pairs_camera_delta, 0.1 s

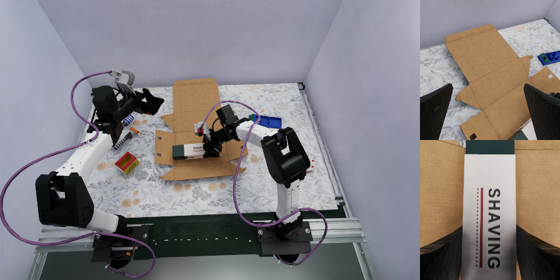R -26 43 983, -80 38 46, -10 -85 52, 56. L -222 -164 861, 53 -64 56, 84 29 -46, 91. Camera 913, -1 -53 -85

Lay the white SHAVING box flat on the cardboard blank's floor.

R: position x=+4 y=+3 z=+13 rotation rx=+0.5 ry=+0.2 rz=-0.4 grip=-41 | L: position x=+0 y=+0 z=+0
